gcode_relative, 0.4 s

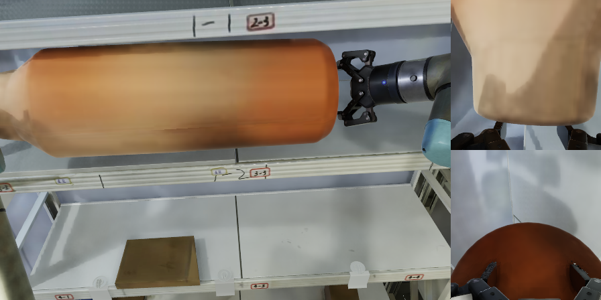R 445 -196 637, 65 62 -44, -57 1 -82, 88. L 439 534 651, 87 -23 -43, -45 -3 -89, 63. Camera -250 29 1032, 79 0 -61, -3 -100 -5

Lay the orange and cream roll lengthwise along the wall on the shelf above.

T1 G91 G1 X61.9 Y-22.6 Z-5.4 A0.0 B-5.2 C0.2 S87.6
T2 G91 G1 X60.7 Y-22.7 Z-5.1 A-0.3 B-5.4 C0.1 S63.5
